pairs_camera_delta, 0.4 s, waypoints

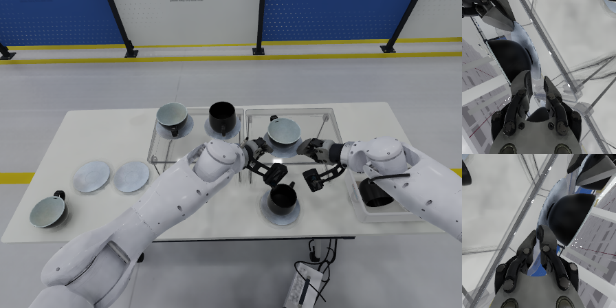R 225 -16 764, -60 -11 80, -52 -70 -49, 6. L 106 -16 753, 60 -15 78, -47 72 50, 22. Camera 780, -2 -57 -82

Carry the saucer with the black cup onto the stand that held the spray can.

R: position x=-6 y=-11 z=+5 rotation rx=+0.1 ry=+0.2 rz=+0.1 grip=-6 | L: position x=-26 y=-6 z=-32 rotation rx=+0.1 ry=+0.0 rz=+0.0 grip=+1
